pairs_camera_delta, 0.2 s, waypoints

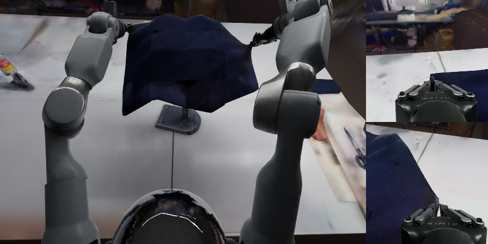R 288 -323 835, -22 -6 97, 96 -20 20, 10. L -255 -454 950, 7 -44 90, 99 11 -3, 10. Camera 972, 4 -59 -81

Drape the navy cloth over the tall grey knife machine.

R: position x=+3 y=+1 z=+2 rotation rx=-0.3 ry=+0.2 rz=-0.4 grip=-10 | L: position x=-2 y=+5 z=+6 rotation rx=-0.6 ry=-0.2 rz=-0.1 grip=-10
